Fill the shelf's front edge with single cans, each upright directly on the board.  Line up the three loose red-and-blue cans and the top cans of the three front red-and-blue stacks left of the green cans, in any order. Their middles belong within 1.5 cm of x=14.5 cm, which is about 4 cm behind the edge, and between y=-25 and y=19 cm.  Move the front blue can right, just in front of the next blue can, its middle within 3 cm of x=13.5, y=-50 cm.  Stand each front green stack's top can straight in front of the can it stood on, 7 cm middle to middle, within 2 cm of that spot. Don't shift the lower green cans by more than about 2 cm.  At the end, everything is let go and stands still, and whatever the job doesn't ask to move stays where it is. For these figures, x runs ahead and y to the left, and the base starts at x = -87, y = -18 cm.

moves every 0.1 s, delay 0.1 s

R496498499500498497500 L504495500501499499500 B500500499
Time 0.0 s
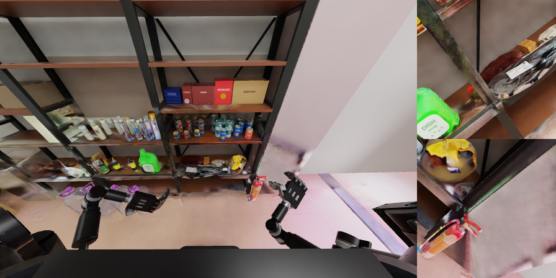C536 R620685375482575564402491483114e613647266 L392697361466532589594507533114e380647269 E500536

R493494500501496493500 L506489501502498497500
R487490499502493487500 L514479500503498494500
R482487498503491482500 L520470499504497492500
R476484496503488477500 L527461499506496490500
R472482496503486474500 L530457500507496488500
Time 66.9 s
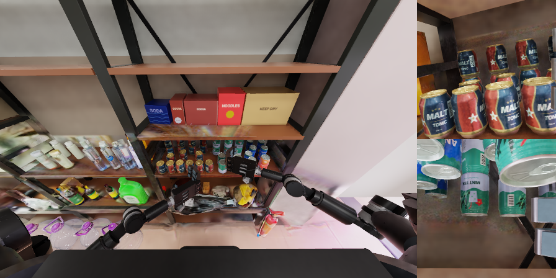C535 R554646390541521589570555455056e650630291 L456659359435512575564454562086e375646253 E500536

R508535505497491502500
R506529506496493502500
R503519505497497502500
R501515504
R500516501
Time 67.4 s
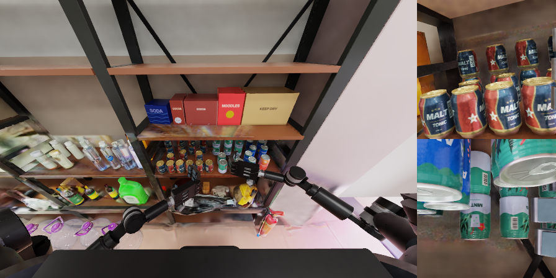C535 R558659394534523591573555459057e650630290 L456659359435512575564454562086e375646253 E500536

R499513500
R499509500
R501504499500499500518
R503501498500499500518
R502500499499500500511
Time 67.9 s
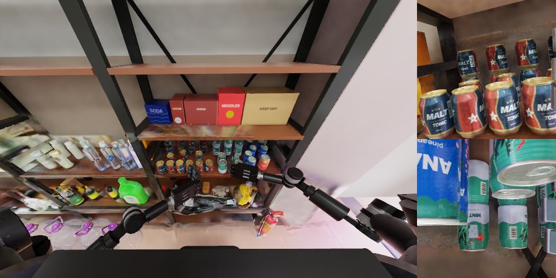C535 R557662393532522592573556461072e648632290 L456659359435512575564454562086e375646253 E500536

R501500500499500500507
hold
hold
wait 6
R497498495
R495495490
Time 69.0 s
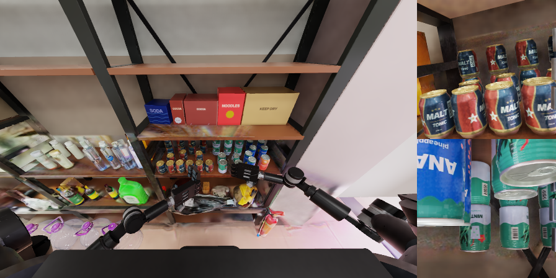C535 R558661393532523592573556460080e650631289 L456659359435512575564454562086e375646252 E500536

R497493484501499500500
R499493479501498500500
R501494466500497500500
R503493455500496500500
R505500451499500500500
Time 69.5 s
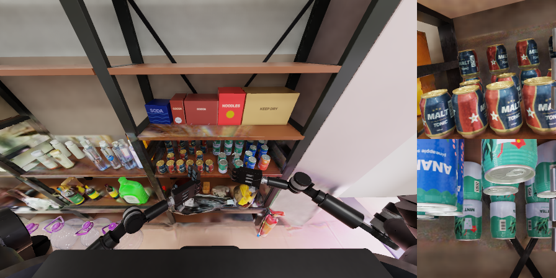C535 R556658377527523593575556464080e656629282 L456659359435512575564454562086e375646253 E500536

R505506450499504500500
R503507463500504500500
R503506476
R502503488e505496496
R500501497
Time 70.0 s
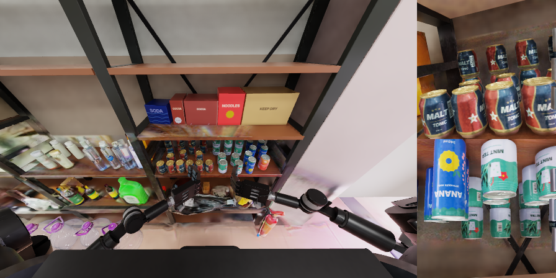C535 R558660361532523592573556461080e663626272 L456659359435512575564454562086e375646253 E500536

hold
hold
hold
hold
hold
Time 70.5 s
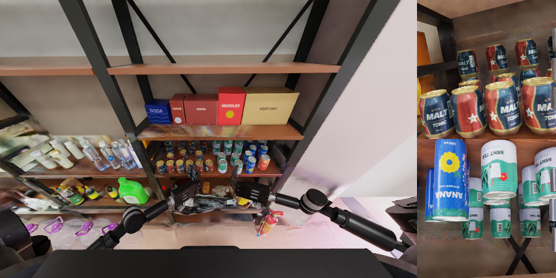C535 R558659361532523592573556461080e664626272 L456659359435512575564454562086e375646253 E500536

hold
hold
hold
hold
hold
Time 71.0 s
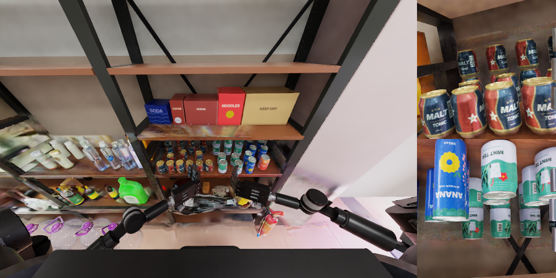C535 R558659361532523592573556461080e664626272 L456659359435512575564454562086e375646253 E500536

hold
hold
hold
hold
hold
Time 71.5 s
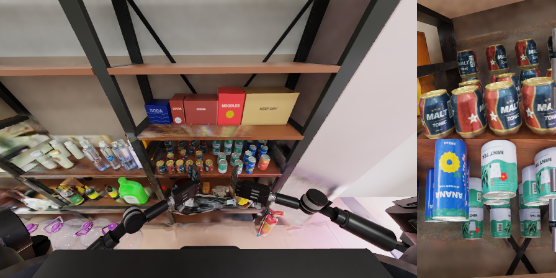C535 R558659361532523592573556461080e664626272 L456659359435512575564454562086e375646253 E500536

done
